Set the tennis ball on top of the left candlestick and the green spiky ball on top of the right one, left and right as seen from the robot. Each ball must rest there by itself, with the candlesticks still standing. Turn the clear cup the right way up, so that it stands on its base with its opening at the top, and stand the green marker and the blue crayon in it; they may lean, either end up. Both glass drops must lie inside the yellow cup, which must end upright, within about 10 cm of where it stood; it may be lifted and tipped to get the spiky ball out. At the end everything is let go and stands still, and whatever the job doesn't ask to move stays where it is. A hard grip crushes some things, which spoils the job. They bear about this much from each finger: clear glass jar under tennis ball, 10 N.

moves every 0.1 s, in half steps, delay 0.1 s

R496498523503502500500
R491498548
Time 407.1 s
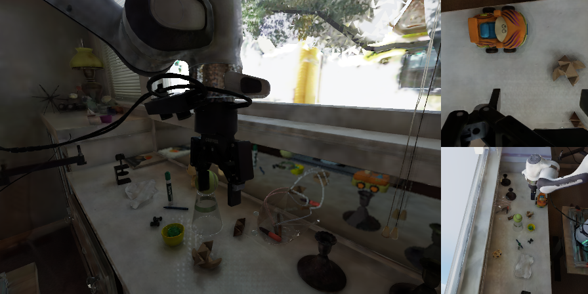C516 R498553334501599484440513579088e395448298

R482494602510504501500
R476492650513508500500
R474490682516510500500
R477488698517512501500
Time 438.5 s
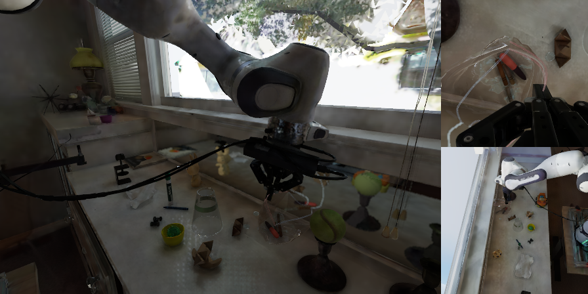C516 R530573374489597523411481541002e434464317

R496502492
R497502495
R497502495
hold
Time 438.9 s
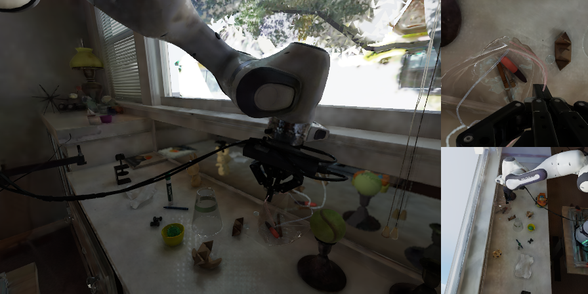C516 R529573373490597523411481541002e434464317

hold
hold
R499500504
R499500504
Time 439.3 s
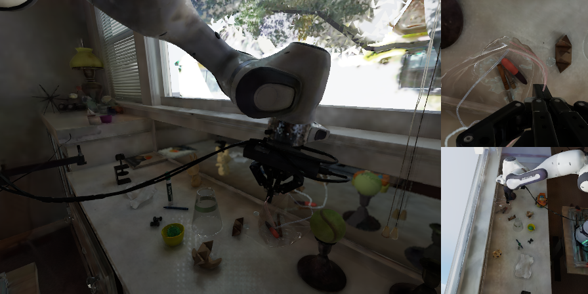C516 R529573372490597523410481540002e434464316

R500500506
R500500506
R499500504
hold
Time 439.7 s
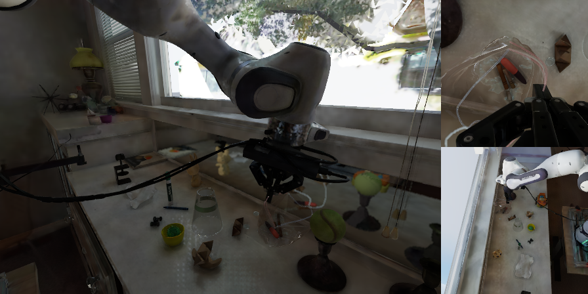C516 R529573372489597523410481540002e434464316

hold
hold
hold
R502500501502502501538
R502500501502502501538
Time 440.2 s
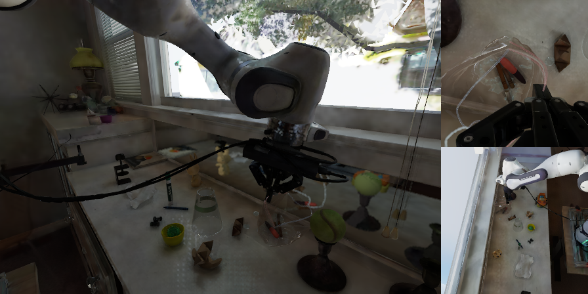C516 R529573372489597523410481540006e434464316

R502500501502502501534
R503500503502500501526
R502500504502500501517
R502500504500500500508
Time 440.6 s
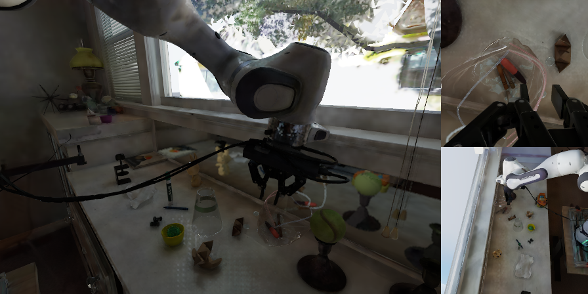C516 R529573372489597523411480540036e434464316

hold
hold
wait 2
R502500501500500500460
R502500501500500500460
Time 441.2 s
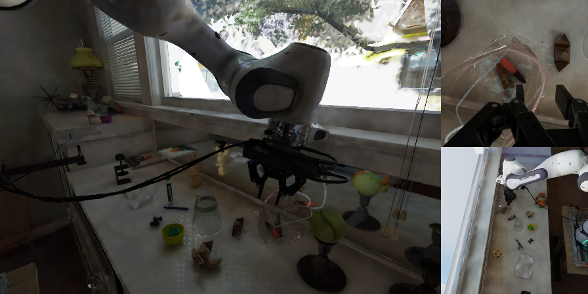C516 R529573373489597523411480540039e434464316

R502500501500500500464
R502500501500500500473
R502500501500500500482
R502500501500500500491
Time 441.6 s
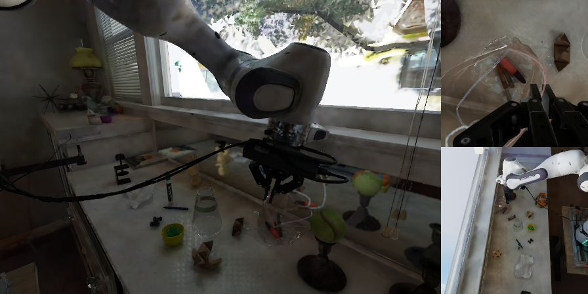C516 R529573373489597523411480540006e434464316

R504500493
R504502485
R505502478
R508502472
R505502475
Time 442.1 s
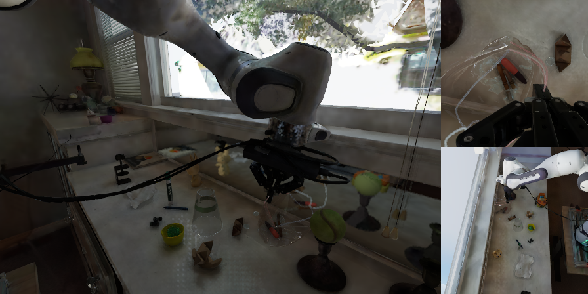C516 R529573372489597523411480541002e434464316

R503502481
R500502487
R498502490
R496502492
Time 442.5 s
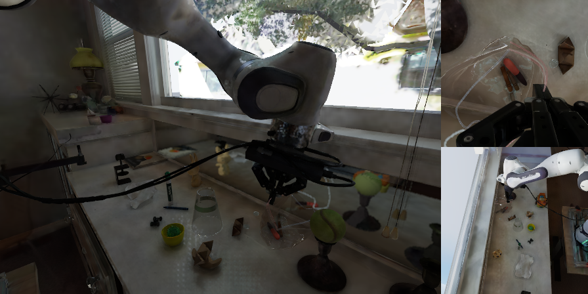C516 R530573370490597524411480541002e434464315

R496502492
R496502492
R496502492
R495502493
R495500496
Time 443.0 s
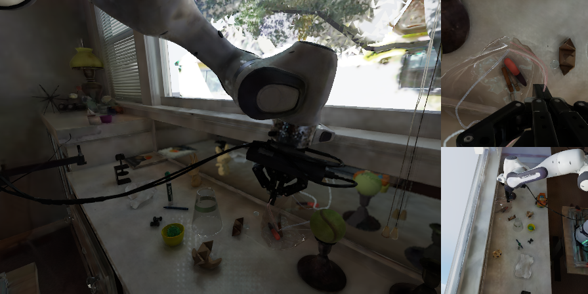C516 R530574369490597524411481540002e434464315

R494500498
R496500499
R496500499
R496500499
R496500499
R496500499
R496500499
R496500499
R496500499
R496500499
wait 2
R496498507
R496498515
R496498520
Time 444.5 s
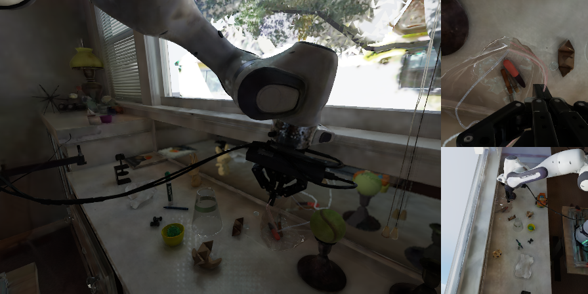C516 R530574369489597523411480540002e434464315

R498498524
R502498520
R504498514
R505498510
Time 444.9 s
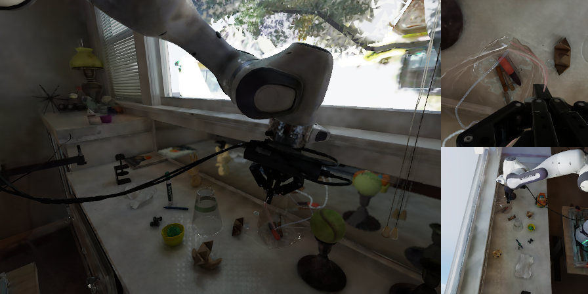C516 R529574371488597523410480539002e434464316

R508498506
R508498506500504500538
R508498506500504500538
R508498506500504500535
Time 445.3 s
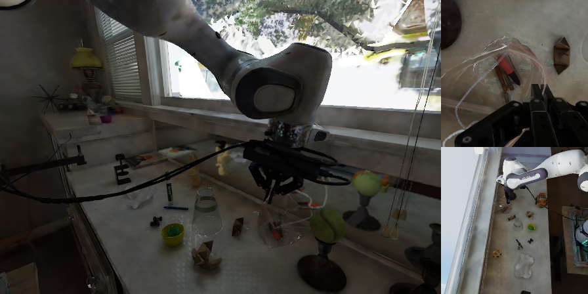C516 R528574371488597523410480539014e433464316

R508498506501502498526
R509498505501500498517
R509498505501500498509
R509498505
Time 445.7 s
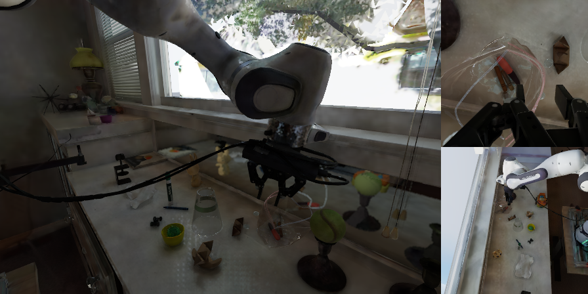C516 R528574372488597523411480540040e433464316

R507500504
R507500504
R505502504
R503504503
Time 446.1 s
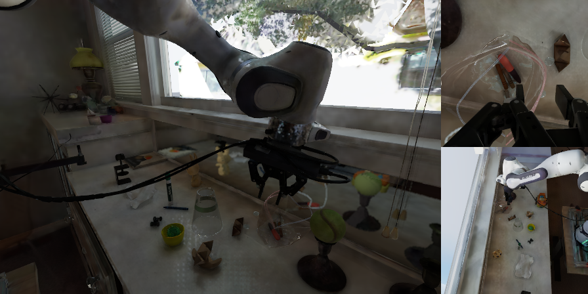C516 R529573372489597523411480540041e434464316

R502504501
hold
hold
hold
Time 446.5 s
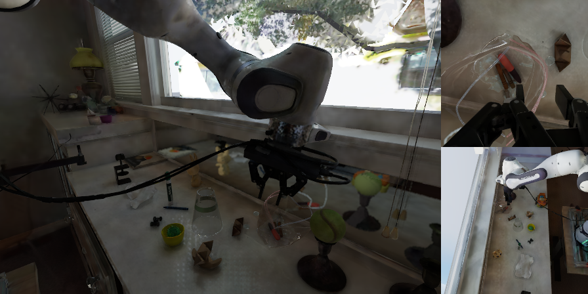C516 R529574372489597524411480540041e434464316

hold
R504480495
R505462491
R500454487490494494500
R490452484479486488500
R458460475455468475500
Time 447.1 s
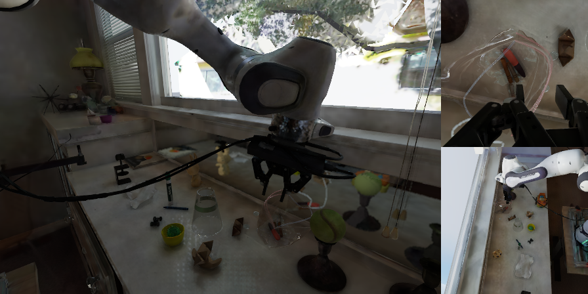C516 R532571372491597523410482540040e433464316

R428468471436456467500
R381480465423444461540
R346490456416436457540
R322498444416432460537
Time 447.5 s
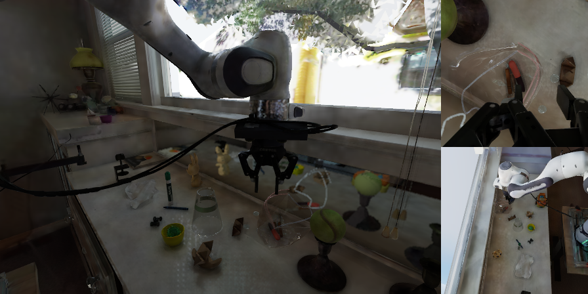C516 R525567371504600493402506520048e426460318

R308504432419430466528
R304508428422428471519
R303510423423428477511
R311516435422420481500
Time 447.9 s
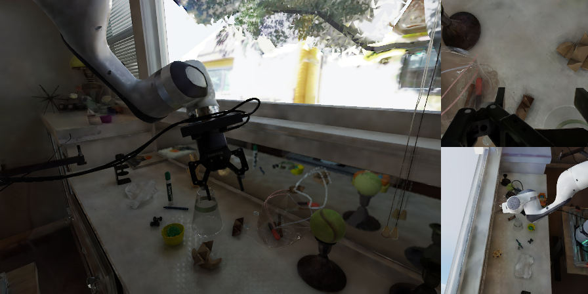C516 R495571367532584457406521473080e409453318

R318522448422414484500
R351532484429412487500
R383538514439414488500
R431530526455432491500
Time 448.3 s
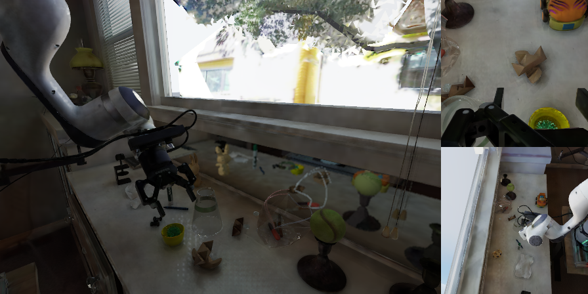C516 R472577366554568449425510435081e401451319

R467524527470450493500
R496510515481472494500
R510500501487484494500
R514490493491492495500
